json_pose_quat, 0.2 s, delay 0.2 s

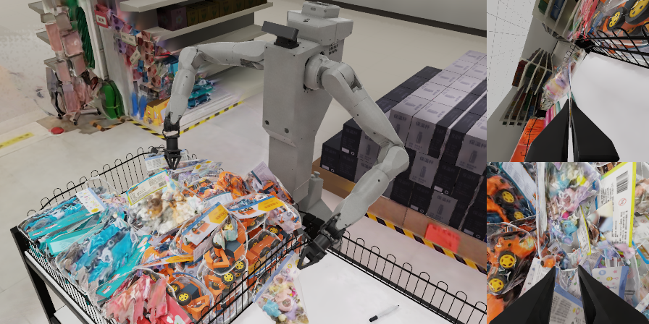R 507 -353 261, 32 29 -90, -30 -87 -39, 35. L 633 508 290, 97 -6 -25, -24 -53 -81, 2. Camera 1569 1067 1482, -62 -55 -56, -67 75 0
{"right": {"position": [0.507, -0.353, 0.261], "rotation": [0.178, -0.958, 0.180, -0.135], "gripper": 0.035}, "left": {"position": [0.633, 0.508, 0.290], "rotation": [0.277, -0.681, 0.400, -0.548], "gripper": 0.002}}

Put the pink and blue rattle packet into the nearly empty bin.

{"right": {"position": [0.507, -0.353, 0.259], "rotation": [0.177, -0.957, 0.185, -0.133], "gripper": 0.036}, "left": {"position": [0.633, 0.513, 0.222], "rotation": [0.277, -0.685, 0.397, -0.544], "gripper": 0.000}}
